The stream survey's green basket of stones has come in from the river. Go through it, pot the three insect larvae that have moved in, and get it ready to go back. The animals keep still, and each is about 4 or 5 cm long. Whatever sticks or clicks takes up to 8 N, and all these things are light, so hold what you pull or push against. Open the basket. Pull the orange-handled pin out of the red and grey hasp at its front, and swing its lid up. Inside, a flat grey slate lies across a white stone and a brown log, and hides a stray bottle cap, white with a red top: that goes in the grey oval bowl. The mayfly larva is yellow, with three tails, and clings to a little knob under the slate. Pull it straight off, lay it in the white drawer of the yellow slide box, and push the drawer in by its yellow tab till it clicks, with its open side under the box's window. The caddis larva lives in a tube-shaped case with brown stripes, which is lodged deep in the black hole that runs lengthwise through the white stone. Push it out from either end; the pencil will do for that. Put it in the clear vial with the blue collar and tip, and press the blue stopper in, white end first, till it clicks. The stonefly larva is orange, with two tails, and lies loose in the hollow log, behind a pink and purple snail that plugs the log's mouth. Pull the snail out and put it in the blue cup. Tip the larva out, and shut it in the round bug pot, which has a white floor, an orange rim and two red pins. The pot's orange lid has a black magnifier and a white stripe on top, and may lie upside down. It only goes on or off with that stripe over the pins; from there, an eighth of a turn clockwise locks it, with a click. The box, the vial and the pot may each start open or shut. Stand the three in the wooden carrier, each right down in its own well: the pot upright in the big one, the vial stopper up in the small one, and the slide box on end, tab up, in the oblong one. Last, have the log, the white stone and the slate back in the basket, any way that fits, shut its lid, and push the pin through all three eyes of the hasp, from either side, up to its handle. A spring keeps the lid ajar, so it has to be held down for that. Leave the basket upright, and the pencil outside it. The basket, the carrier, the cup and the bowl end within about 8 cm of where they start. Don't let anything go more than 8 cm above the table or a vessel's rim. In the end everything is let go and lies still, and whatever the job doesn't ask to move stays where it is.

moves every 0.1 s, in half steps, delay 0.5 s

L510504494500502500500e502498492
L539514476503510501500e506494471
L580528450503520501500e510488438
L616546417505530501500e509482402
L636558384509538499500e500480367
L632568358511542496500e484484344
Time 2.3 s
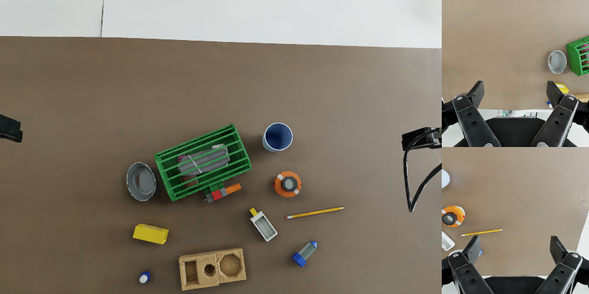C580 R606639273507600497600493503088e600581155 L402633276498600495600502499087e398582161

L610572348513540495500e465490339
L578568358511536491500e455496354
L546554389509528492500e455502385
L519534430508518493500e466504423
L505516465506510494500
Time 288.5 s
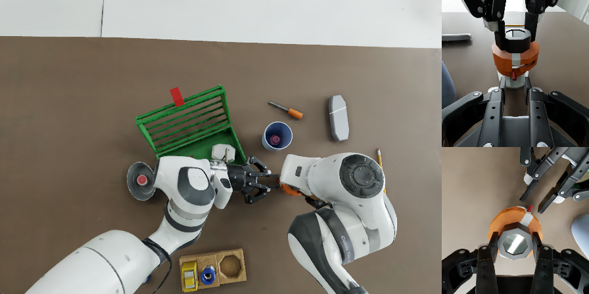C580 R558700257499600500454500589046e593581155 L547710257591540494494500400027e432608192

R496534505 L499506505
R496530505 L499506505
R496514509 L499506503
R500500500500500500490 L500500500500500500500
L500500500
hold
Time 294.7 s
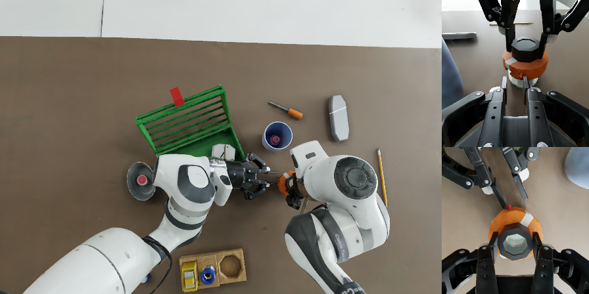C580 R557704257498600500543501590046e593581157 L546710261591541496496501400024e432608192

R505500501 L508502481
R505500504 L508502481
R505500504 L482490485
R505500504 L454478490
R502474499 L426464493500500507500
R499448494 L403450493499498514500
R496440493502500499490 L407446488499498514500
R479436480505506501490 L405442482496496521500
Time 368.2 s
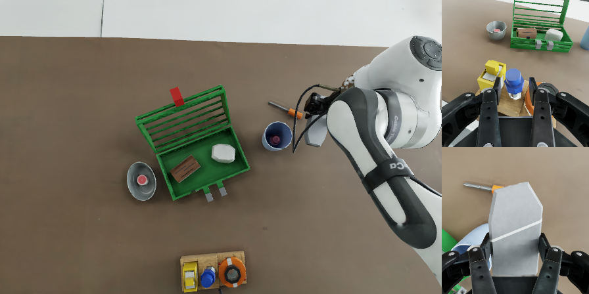C580 R570689298485599494593513465061e590595185 L499690189468548582591492540041e426585149

R427474479497534483490
R427474483497534483490
R425472484499534482490
R425472487499532482490
R423474488499532482490
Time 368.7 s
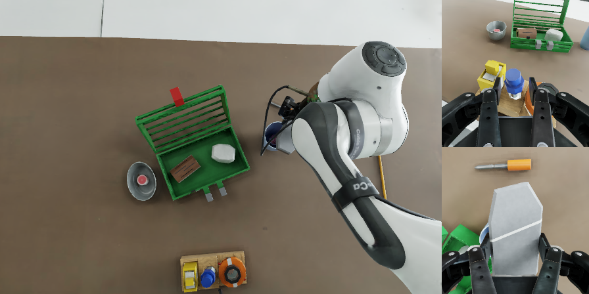C580 R553687292488599491585506448061e585594183 L499690189468548582591492540041e426585149

R421474489499532482490
R421478493499534482490
R419482497499534479490
R418488500499534479490
R415490502501534478490
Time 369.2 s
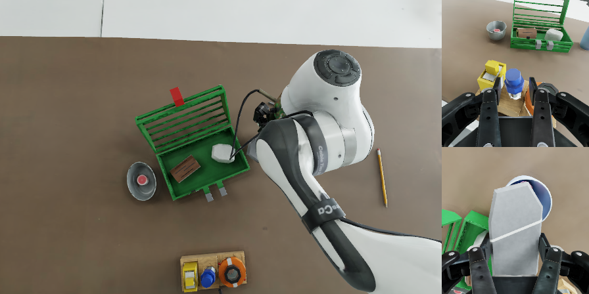C580 R536684285491599489574499432061e580594181 L499690189468548582591492540041e426585149

R415504502502534480490
R415514502502534480490
R430518507502530480490
R435534508502530480490
R438546509502532480490
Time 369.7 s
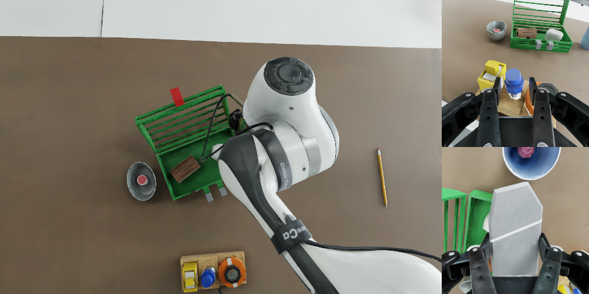C580 R519681278493599486559493419061e575596180 L499690189468548582591492540041e426585149

R452542513503526482490
R456550512504524484490
R463550515505524485490
R465550516505524485490
R469542518506520487490
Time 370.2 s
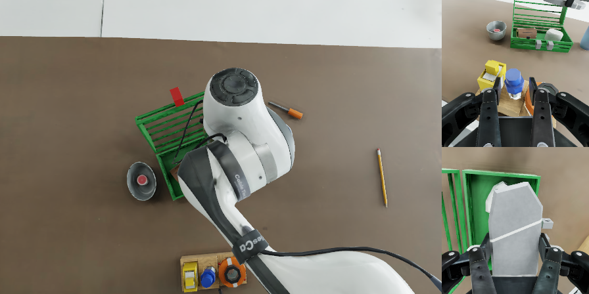C580 R504684273497599484542487410061e568600182 L499690189468548582591492540041e426585149

R474538523508514490490
R479532527509510492490
R483528526510508494490
R487522524509506495490
R488520523509506495490
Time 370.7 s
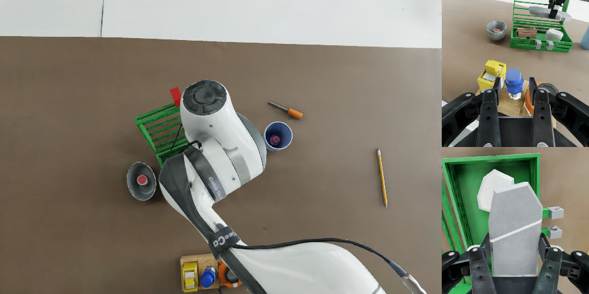C580 R498694270501598481529482406061e562606184 L499690189468548582591492540041e426585149

R489520521508506493490
R488522519509506495490
R488522519509506495490
R488516519509504495490
R489510516509504495490
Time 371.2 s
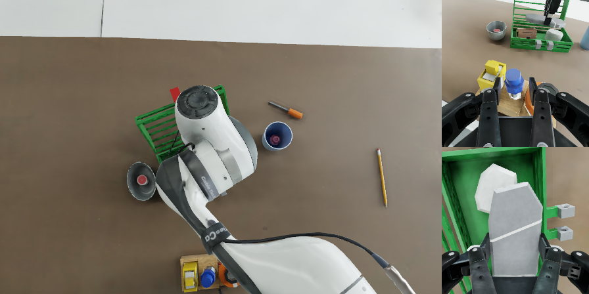C580 R496700271502598481525482405062e560608186 L499690189468548582591492540041e426585149

R489506516509504495490
R490504515509504495490
R491502517507504496490
R491502517507504496490
R491502517507504496490
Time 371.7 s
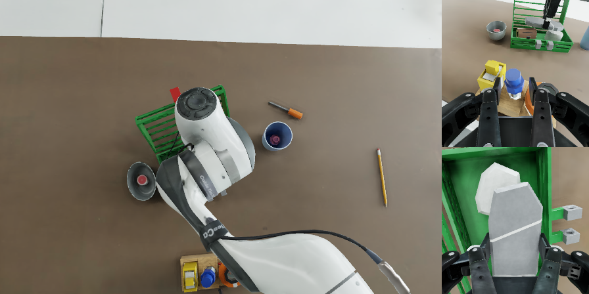C580 R496703271502598482525482405062e560609186 L499690189468548582591492540041e426585149

R491502517507504496490
R491502517507504496490
R493504516506504494490
R495502515506502494490
R498502513506500494490
R503500512504500495490
R505500513504500495490
R505498513504500495490
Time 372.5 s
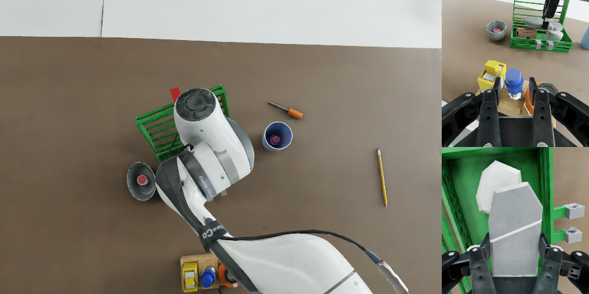C580 R495703271502598482524483404062e559610186 L499690189468548582591492540041e426585149

R505498513504500495490
R505498513504500495490
R505500513504500495490
R506500510504500495490
R505500509
R504500507
R504500507
R504500507
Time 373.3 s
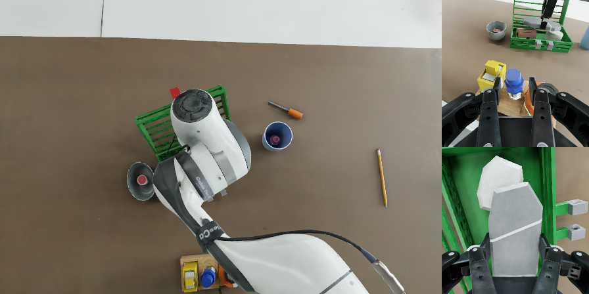C580 R494703272502599483522483404062e559610187 L499690189469548582591492540041e426585149

R504500507
R501500506
R500500504
hold
hold
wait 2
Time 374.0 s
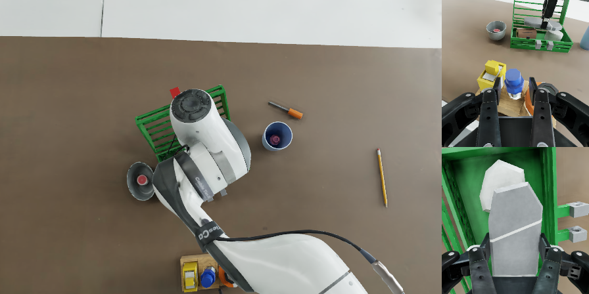C580 R494704273503599484522484404062e558611187 L499690189469548582591492540041e426585149

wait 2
R500506500497498499490
R500512500
R502518499494496501490
R502520499493496500490
R502520499491494501490
R503516498492494502490
R503510498492494502490
R503502498493494504490
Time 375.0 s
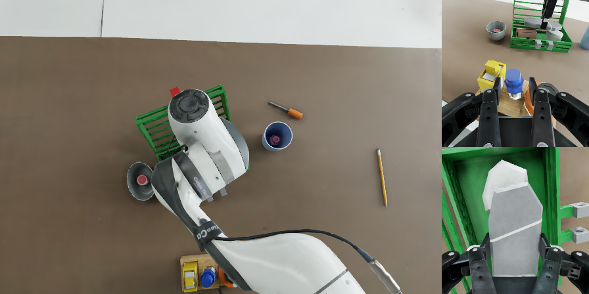C580 R494704273504599485522484404062e558612187 L499690189469548582591492540041e426585149

R503498498493494504490
R504494495493494504490
R504494495493494504490
R504496495493494504490
R504496495494496506490
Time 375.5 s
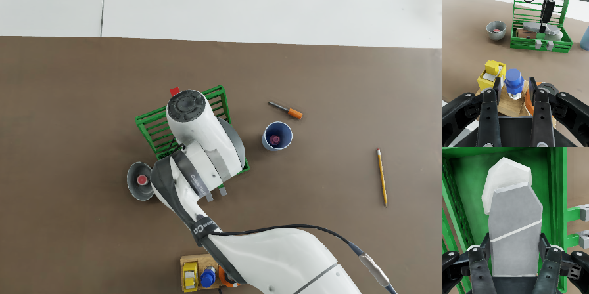C580 R494708274506599484522483404062e557614188 L499690189469548582591492540041e426585149

R504498495494496506490
R504498495494496506490
R504498495494494506490
R503498493494494506490
R500498493493496504490
